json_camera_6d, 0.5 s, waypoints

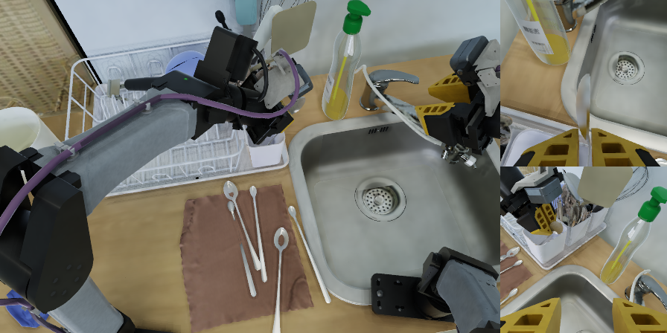R 250 -91 531, -63 -31 71, 61 -76 21, 30. L 63 -92 685, 68 3 74, 42 80 -42, 4. Camera 882, -5 -48 -88
{"right": {"position": [0.250, -0.091, 0.531], "rotation": [-0.476, -0.565, -0.674, 0.608, -0.765, 0.211], "gripper": 0.030}, "left": {"position": [0.063, -0.092, 0.685], "rotation": [0.601, -0.595, -0.533, 0.423, 0.803, -0.419], "gripper": 0.004}}

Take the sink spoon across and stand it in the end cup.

{"right": {"position": [0.248, -0.070, 0.538], "rotation": [-0.434, -0.683, -0.588, 0.643, -0.692, 0.329], "gripper": 0.030}, "left": {"position": [0.061, -0.087, 0.696], "rotation": [0.562, -0.573, -0.596, 0.419, 0.819, -0.392], "gripper": 0.022}}
